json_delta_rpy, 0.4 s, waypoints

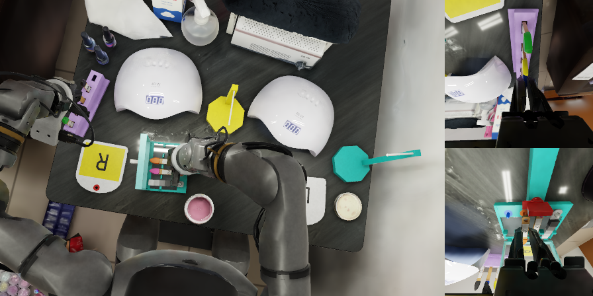R 219 61 32, -3 31 -95, -100 -9 1, 11. L 315 274 89, 33 -7 -94, 20 98 0, 5. Camera 146 30 859, 15 -9 -99, 17 -98 11

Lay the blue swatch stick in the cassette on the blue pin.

{"right": {"position": {"x": 0.3, "y": 0.6, "z": -1.9}, "rotation": {"roll": -0.2, "pitch": -0.7, "yaw": 0.0}, "grip": 0.07}, "left": {"position": {"x": 0.1, "y": -0.2, "z": 10.3}, "grip": 0.01}}
